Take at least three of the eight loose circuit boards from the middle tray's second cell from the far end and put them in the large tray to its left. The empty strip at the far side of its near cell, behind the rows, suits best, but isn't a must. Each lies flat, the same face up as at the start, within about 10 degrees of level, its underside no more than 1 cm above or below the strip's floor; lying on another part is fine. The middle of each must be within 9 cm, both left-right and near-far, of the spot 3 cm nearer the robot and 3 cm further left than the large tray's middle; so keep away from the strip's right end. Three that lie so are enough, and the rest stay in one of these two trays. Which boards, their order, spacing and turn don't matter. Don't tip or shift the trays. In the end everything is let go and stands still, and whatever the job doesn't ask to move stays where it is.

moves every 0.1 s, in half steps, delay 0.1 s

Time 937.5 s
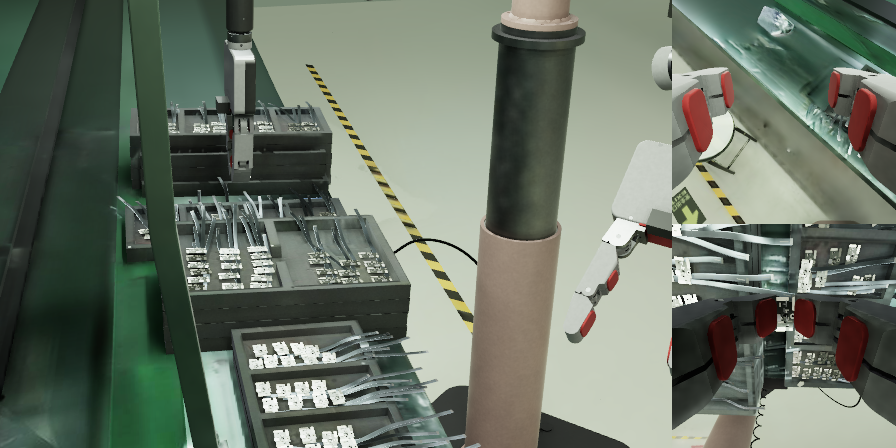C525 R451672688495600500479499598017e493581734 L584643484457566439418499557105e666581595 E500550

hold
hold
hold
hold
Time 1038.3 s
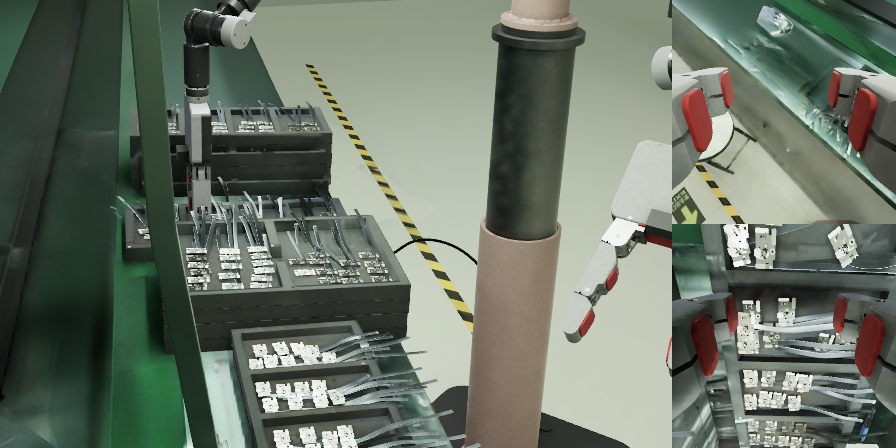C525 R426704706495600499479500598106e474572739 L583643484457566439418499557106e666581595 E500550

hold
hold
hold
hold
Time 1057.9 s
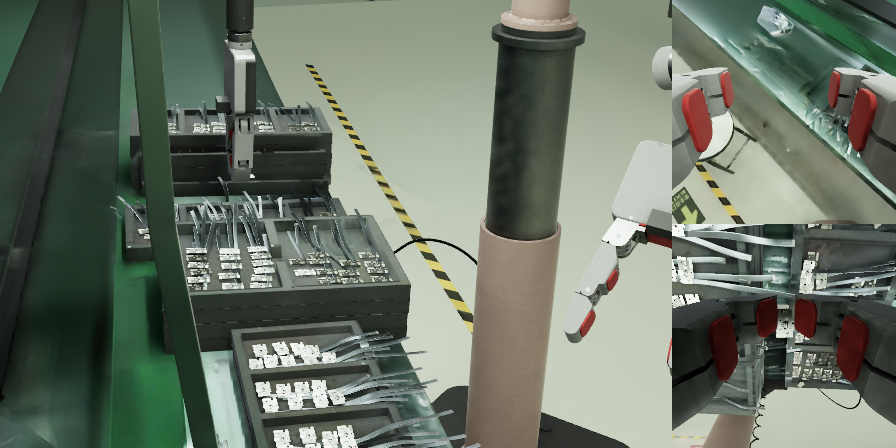C525 R451672687495600499478500598016e494581733 L584643484457566439418499557106e666581595 E500550

hold
hold
hold
hold
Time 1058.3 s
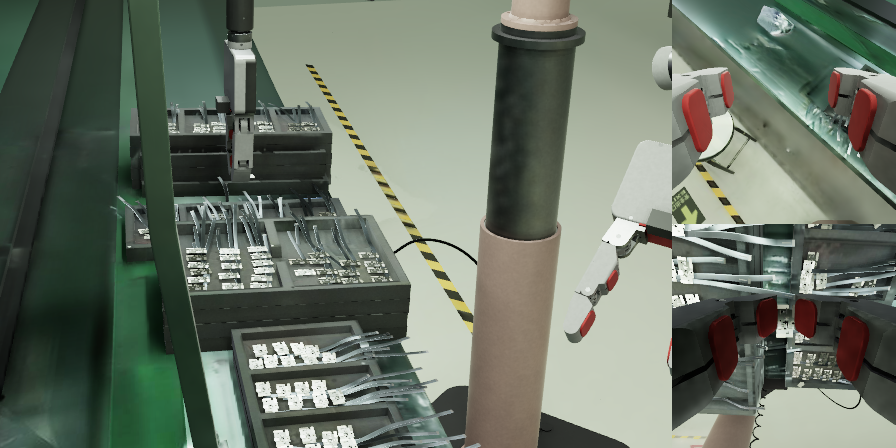C525 R451672687495600499478500598016e494581733 L584643484457566439418498557106e666581595 E500550

hold
hold
R506504491e500500497
R520510469499502498500e496502488
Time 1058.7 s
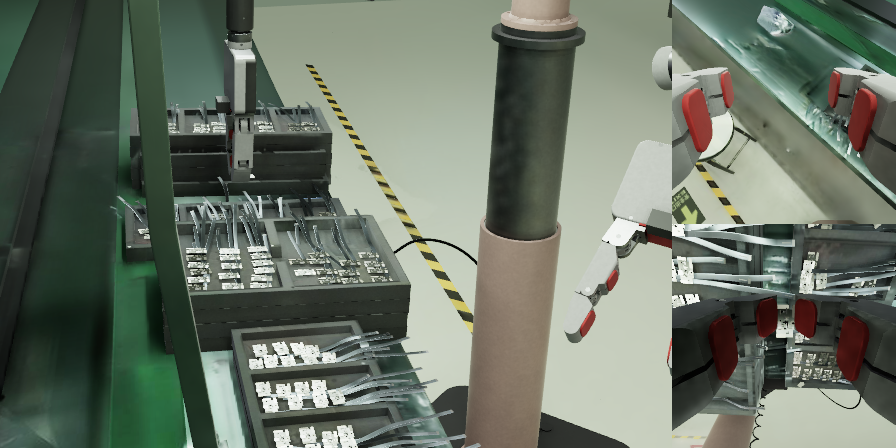C525 R451672687495600499478500598016e493581733 L584643484457566439418498557106e666581595 E500550

R537518440499502496500e490502475
R552524420498500494500e485502464
R562524408e483500458
R570524407e482498454
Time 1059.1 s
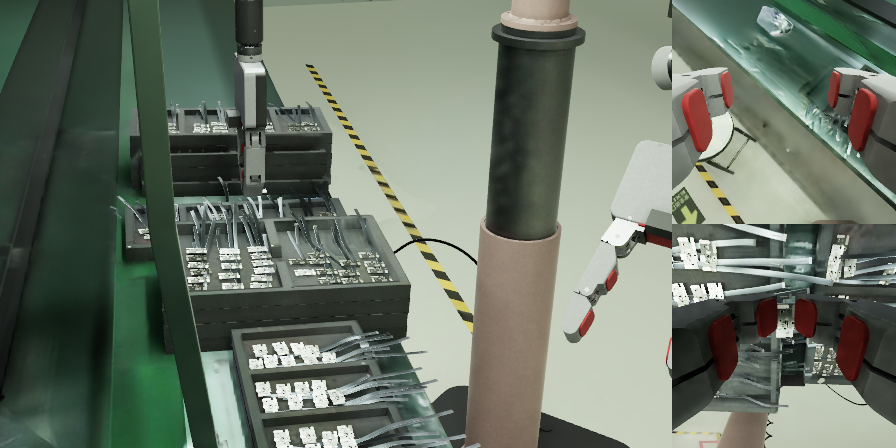C525 R460676675498600499480501598016e492581728 L583643484457566439418498557106e666581595 E500550

R570522415e482496449
R565520425e482494449
R556518437502498503500e483492451
R542514451502498506500e487492458
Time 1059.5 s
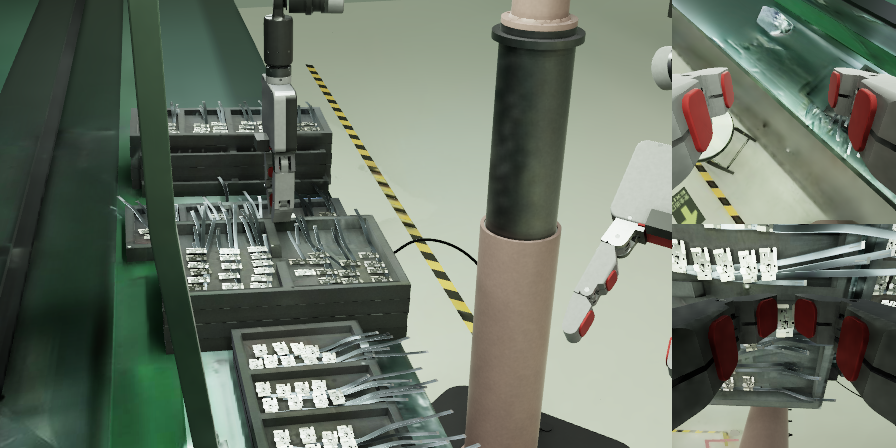C525 R474681657497600499480501598016e488580719 L583643484457566439418498557106e666581595 E500550

R529510465e493494469
R516506481500498503500e496496481
R505502494e499498491
hold
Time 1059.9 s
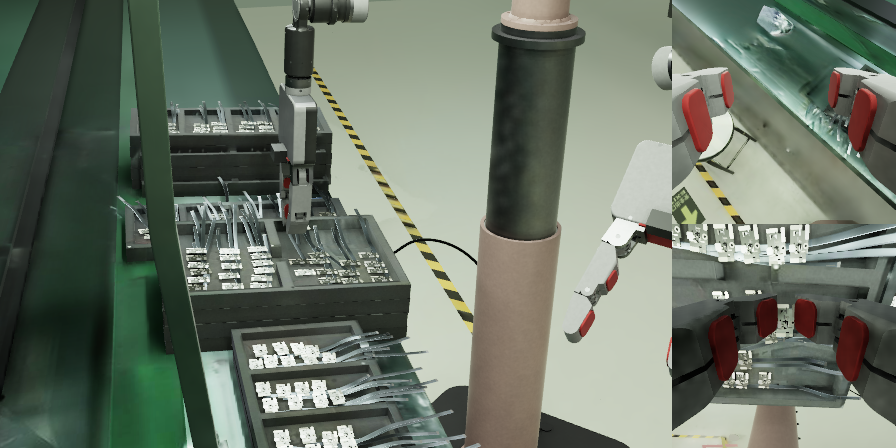C525 R480683651495600499478500598016e486579713 L584643484457566439418498557106e666581595 E500550

hold
hold
hold
hold
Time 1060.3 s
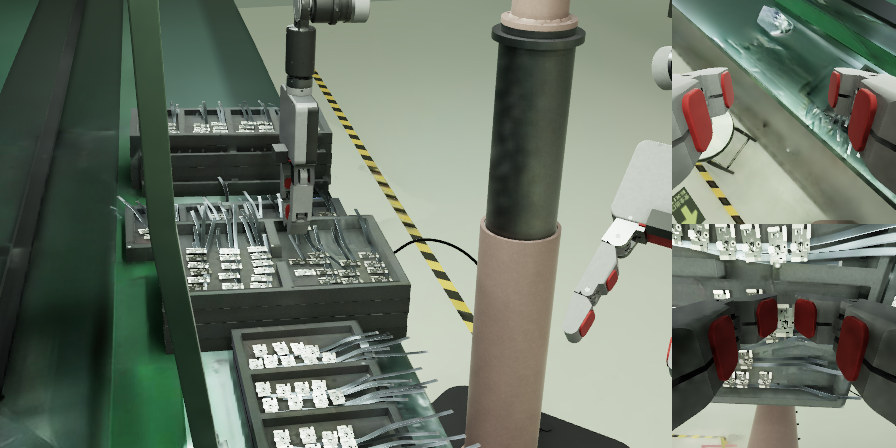C525 R480683651495600499478500598016e486579713 L584643484457566439418498557106e666581595 E500550

hold
hold
hold
hold
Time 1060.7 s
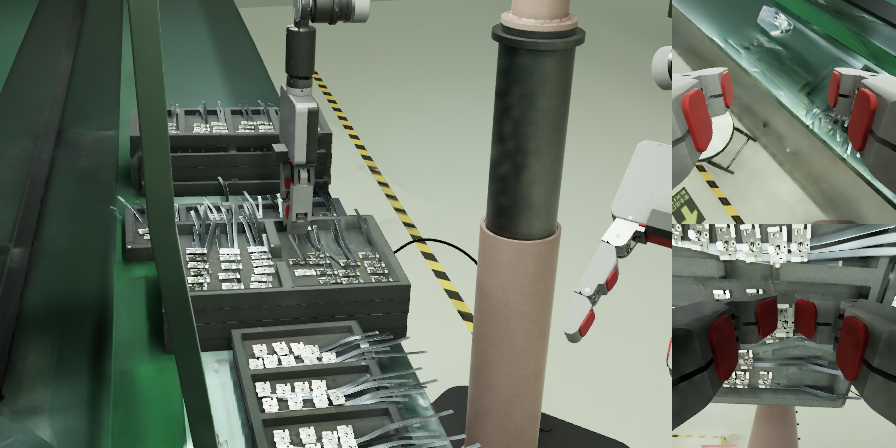C525 R480683651495600499478500598016e486579713 L584643484457566439418498557106e666581595 E500550

hold
hold
hold
hold
